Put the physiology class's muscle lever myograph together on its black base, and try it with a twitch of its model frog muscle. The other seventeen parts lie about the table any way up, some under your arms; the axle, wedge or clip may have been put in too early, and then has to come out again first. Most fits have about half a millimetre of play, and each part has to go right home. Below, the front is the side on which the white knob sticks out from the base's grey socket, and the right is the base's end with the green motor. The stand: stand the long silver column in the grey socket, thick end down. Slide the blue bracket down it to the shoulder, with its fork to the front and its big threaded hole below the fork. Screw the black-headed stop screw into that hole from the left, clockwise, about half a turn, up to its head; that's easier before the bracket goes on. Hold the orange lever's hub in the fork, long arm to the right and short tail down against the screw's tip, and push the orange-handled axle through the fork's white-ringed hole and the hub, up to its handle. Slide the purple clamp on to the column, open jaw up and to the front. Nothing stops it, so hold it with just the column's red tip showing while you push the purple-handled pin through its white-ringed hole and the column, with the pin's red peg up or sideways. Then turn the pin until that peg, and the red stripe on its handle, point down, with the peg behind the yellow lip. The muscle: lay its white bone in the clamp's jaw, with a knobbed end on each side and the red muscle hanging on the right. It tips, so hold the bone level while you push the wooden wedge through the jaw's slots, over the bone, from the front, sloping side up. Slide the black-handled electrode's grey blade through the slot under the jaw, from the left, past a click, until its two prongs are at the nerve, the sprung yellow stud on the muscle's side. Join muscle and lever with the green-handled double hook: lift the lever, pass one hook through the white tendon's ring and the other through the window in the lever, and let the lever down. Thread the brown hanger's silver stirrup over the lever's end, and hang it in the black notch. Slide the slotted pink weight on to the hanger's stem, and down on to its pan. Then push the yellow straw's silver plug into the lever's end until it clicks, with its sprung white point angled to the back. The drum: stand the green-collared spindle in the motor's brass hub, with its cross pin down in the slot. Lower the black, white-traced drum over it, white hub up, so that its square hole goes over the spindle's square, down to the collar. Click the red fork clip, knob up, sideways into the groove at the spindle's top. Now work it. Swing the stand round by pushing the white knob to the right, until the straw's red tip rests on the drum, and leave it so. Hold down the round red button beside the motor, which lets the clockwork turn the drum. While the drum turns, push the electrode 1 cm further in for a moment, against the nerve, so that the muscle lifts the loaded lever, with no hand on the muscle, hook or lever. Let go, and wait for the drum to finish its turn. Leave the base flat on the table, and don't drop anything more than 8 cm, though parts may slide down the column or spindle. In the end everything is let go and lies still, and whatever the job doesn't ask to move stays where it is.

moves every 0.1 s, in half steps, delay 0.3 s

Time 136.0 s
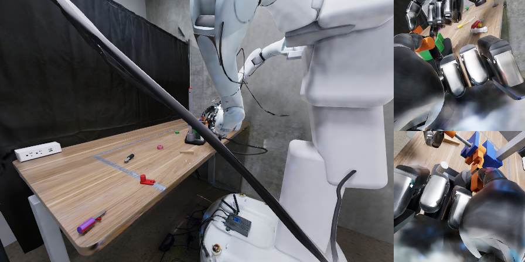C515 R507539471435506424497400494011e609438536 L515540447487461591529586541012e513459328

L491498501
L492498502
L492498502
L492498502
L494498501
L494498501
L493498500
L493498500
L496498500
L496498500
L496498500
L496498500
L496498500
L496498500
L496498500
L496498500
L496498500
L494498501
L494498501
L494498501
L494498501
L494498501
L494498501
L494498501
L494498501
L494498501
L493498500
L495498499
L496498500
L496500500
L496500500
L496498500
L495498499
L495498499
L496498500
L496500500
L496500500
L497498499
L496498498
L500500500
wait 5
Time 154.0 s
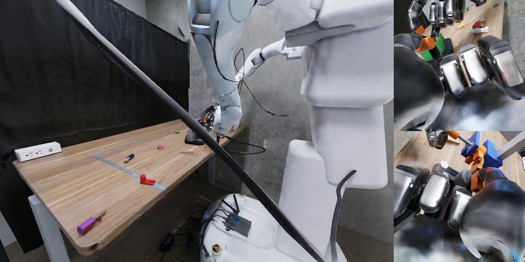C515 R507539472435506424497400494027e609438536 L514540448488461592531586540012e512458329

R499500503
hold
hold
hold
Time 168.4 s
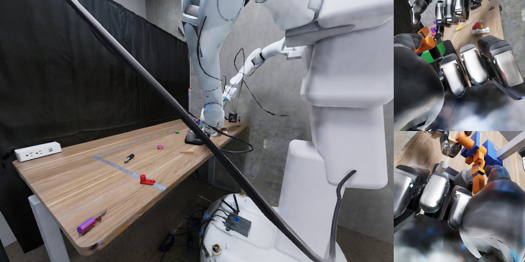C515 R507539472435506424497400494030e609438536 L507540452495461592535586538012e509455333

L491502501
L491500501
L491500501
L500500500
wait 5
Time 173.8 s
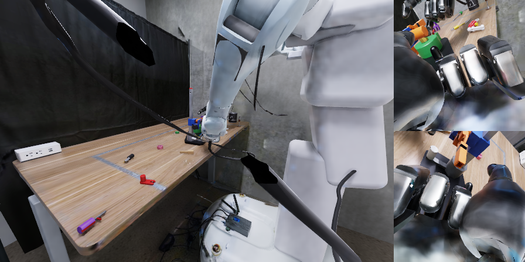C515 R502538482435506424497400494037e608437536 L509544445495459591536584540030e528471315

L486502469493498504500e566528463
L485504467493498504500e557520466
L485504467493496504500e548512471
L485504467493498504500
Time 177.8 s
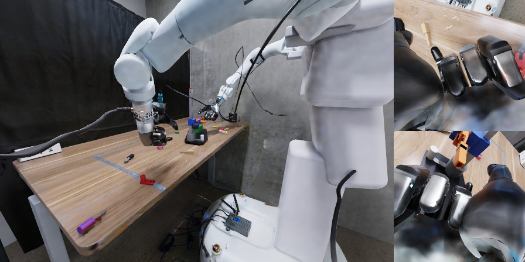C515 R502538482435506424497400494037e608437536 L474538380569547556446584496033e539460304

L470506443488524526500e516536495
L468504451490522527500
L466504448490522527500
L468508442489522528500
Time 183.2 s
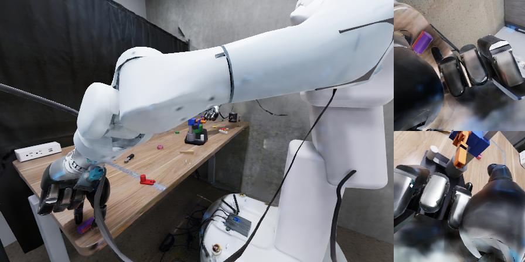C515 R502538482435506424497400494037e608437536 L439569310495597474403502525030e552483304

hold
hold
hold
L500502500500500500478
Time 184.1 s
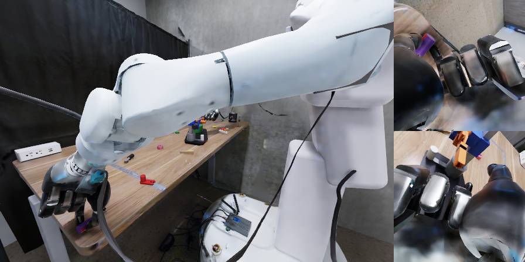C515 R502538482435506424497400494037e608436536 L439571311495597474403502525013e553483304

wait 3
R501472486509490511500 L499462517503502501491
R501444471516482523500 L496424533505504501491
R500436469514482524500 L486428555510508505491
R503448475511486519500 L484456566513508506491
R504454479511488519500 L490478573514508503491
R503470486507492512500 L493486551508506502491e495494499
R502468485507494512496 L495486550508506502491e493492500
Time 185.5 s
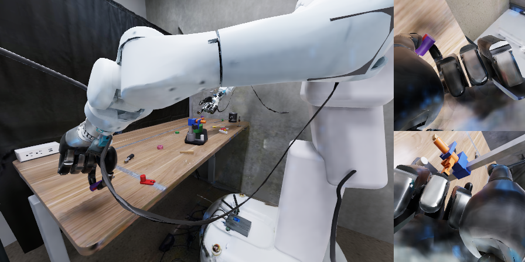C515 R503520474449505414525405479036e614431537 L436557331491599488405495532013e553481304

R505452481509492518500 L497482560511508503491
R507444477511490522500 L494474576514510503491
R505464485507494515500 L496482551508506502491
R505464485507496515500 L498482550508506502491
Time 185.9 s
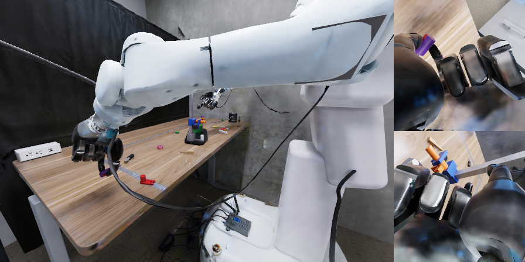C515 R504511470454505412536410476036e618430538 L435554342488599494407491536013e551482305

R509454483509494518500 L499480561511506503491
R510440478509492523500 L498474574514508503491e489494502
R505462485505496513500 L498482550508506502491e490490499
R508462486505496513500 L500484547507508503491
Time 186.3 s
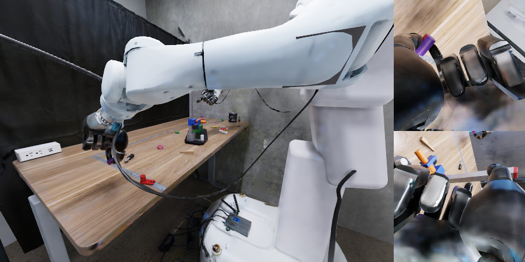C515 R505503466457505410548417472036e622428538 L435550353487599502409487539013e550483306

R513452483509494518500e532508502 L504480561511508503491
R513440478509492523500e536510502 L501468576514510503491
R507462484507496515500 L500480551508506502491
R510462485507496515500 L501478548508506502491
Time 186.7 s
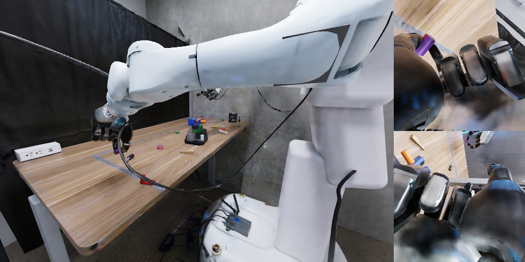C515 R507494463460505408559425470036e627428538 L434546364485598509411482542013e548483307

R513450483508494521500 L503474559511508503491
R515440479509494523500 L504468572514510503491
R511462487505496513500 L505478551508506502491
R512462486505496516500 L505478551508506502491e489494502
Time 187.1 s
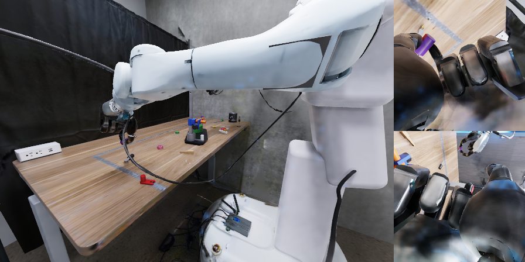C515 R509485460464506407569435469036e632429538 L434541374484597516413478545013e547484308

R517454485508494521500 L506472560511508503491e486494504
R519444481509494523500 L507468570511510503491
R512462488505496516500 L506480545508506502491
R513464487505496516500 L507476547508506502491
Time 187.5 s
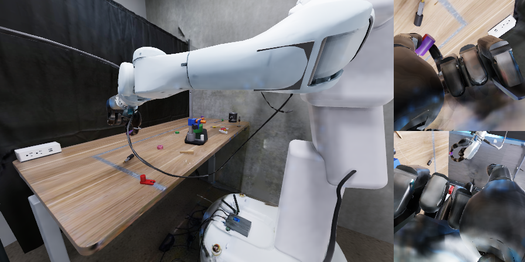C515 R512476457466506406578446468036e636429538 L435536385483596524416473547013e545485310

R519458484507496519500e517490497 L509470558511508503491
R521444480509496523500e519486496 L510462571514510503491
R515464486507496515500 L507474547508508502491
R514468489505496516500 L510474548508508502491
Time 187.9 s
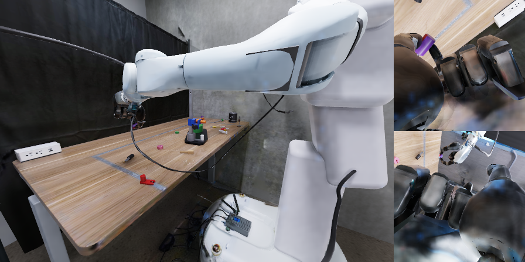C515 R514468454468507405585458468036e640429538 L436531395483594531419469549013e543486312

R521462488507496519500 L511468557511508503491
R525452483509496523500 L515460568514510503491e483498510
R516466488505498516500e510486497 L512474547508508502491e487494505
R521458485507496519500e511488496 L516466558511510503491
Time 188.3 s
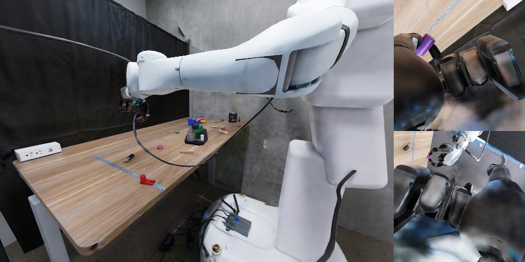C515 R518460452470508405591471469036e643428537 L438525406483591538422464551013e540487314

R531446481513494529500 L522452583515512502491
R531442481513494529500 L526444587516514504491
R527454484510496524500 L524452572514512503491
R527460486509496523500 L522458564514512503491
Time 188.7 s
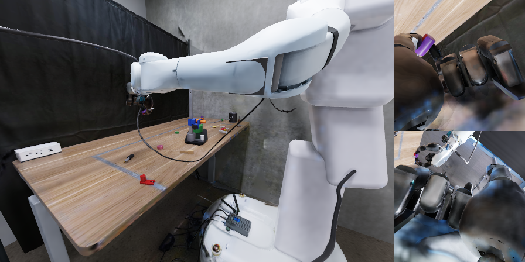C515 R523451448472511405595488471036e647428536 L440518418484587547426458553013e538487317

R518474491505496516500 L517472544508508502491e486496508
R515476491507496515500e505496497 L519472543508508502491e488494507
R519474489510496520500e510496497 L523466549511510503491
R523466488512496523500 L530456561514512503491
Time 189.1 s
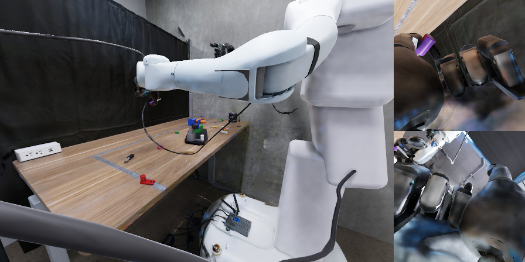C515 R527443446473512405596505473036e652431535 L444510430486582555431452554013e535489321

R515478493507498515500 L519470540508508502491
R516480492507498515500 L521468539508508502491
R520478490509498518500 L526462547511510503491
R523472488511496522500 L533454559514512503491
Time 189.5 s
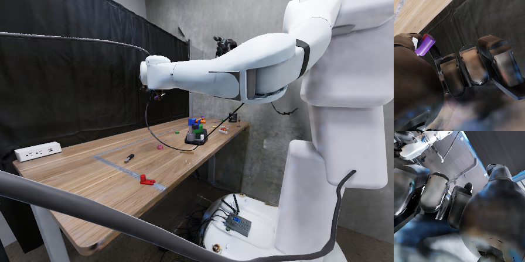C515 R531438444473516405595519476036e654432534 L448504439487578561435447555013e533490324

R516480492507498515500e505496497 L524470539508508502491
R515482493507498515500 L524470537508508502491e489498509
R516484492511498519500 L530462543510510501491
R518480491513496522500 L536454553513514502491
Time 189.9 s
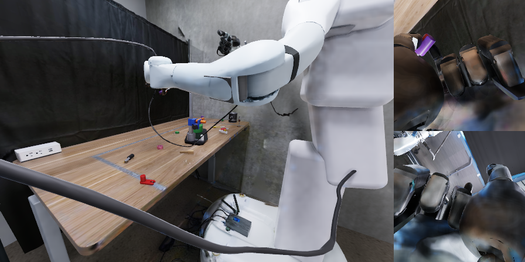C515 R535434442473518405593532480036e656433533 L453497447490574566440442555013e531491327

R512484497508498514500 L526470536508510502491
R511488498508500514500e506508499 L528470535508508502491
R513490495511498519500 L534464540511510503491
R516486492512496521500 L543454551514514503491
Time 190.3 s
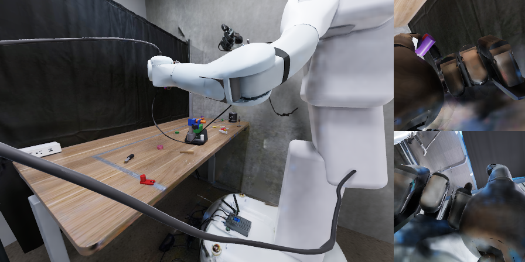C515 R538431440473522406589544484035e656433533 L458490455494569572444438555013e528492330

R510492497510498513500e503506498 L527470533508508502491
R508492498510500513500 L529472529508508502491
R510494497513500518500 L538464536511512503491
R511492496515498521500 L550456545514514503491e485498521
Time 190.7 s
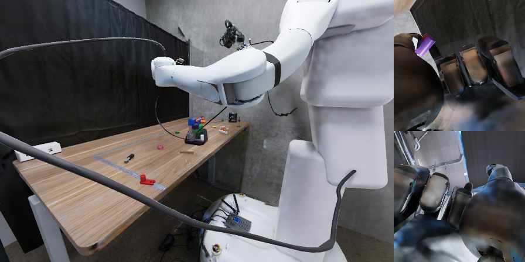C515 R540429439471526408583555489035e656433533 L464484463497564577449433554013e527493335

R508492498508498514500 L532470530508508502491e488496512
R506496499510498513500 L535474528505510501491
R506500499515500517500 L543466533508512502491
R506498499517500520500 L553456538513516502491
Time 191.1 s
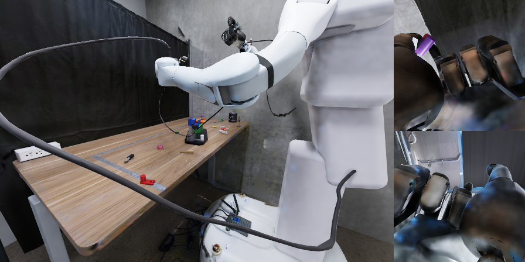C515 R542428439468531410576564495035e657433533 L471477470502558581454429552013e525494338

R504496500510500513500 L536470525508510502491
R501500502510500513500 L537472522508510502491
R501504502515500517500e492476502 L547466528511512503491
R501504502518500517500e491472501 L560460534514516503491
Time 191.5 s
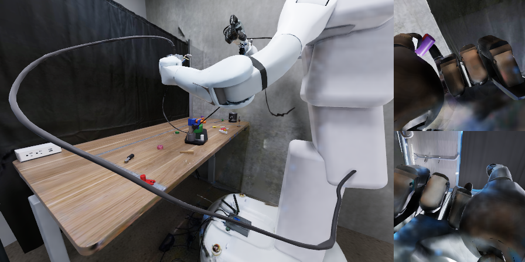C515 R543429438465536413569572502035e656431533 L479471475508554584459425552012e524495342

R501504502511500510500 L539474523508510502491
R498508504515500514500 L517490509
R494514506525500522500
R486516511530502526500
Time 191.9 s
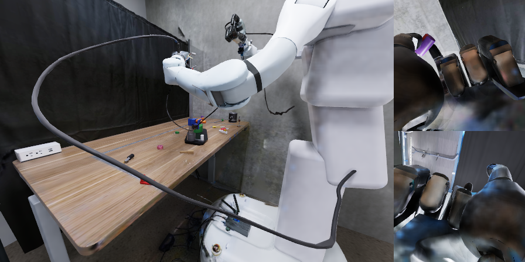C515 R543429439461540417562578509035e655428533 L488465481514548587464421549012e523496346

R480518514532504525500
R476522519532506523500
R473522521532506523500
R467522527532506523500e487462498
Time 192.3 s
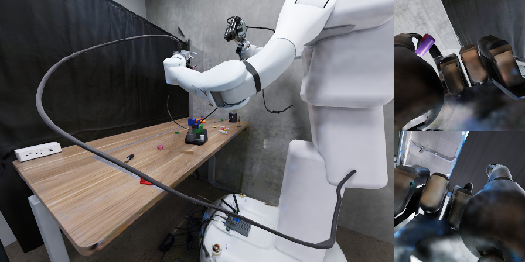C515 R541433440453549427548584525035e653424533 L488464481514547587464421549012e523496347

R464524529531508521500e486460497
R458528535533510520500
R457530537534510517500
R453528542534510517500
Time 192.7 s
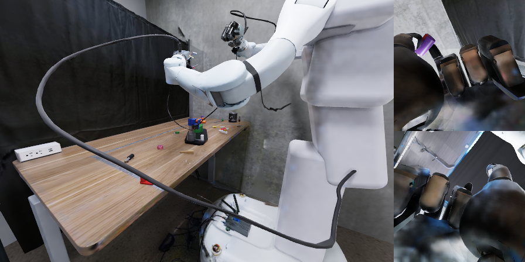C515 R535438445442556441537583542035e651419533 L488464481514547587464421549012e523496346

R451528546533512515500
R469518530520508509500
R471516529519508508500
R460522538527512510500
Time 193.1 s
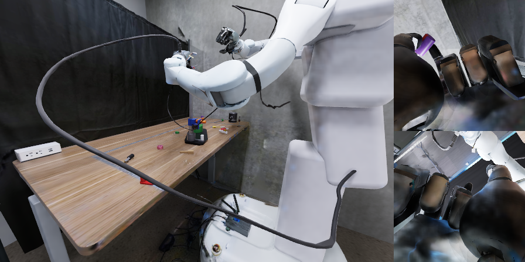C515 R525445453431560460531575559035e649414533 L488464481514547587464421549012e523496346

R465518535521510508500
R467516534520508507500
R460520545524512509500
R464516540521512508500
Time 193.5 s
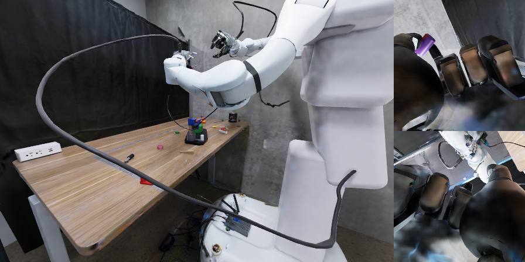C515 R519448460425561474531567567035e647411532 L488464481514548587464421549012e523496346

R465516539520512507500
R461518544522512505500
R462514546520512507500
R467514534515510505500
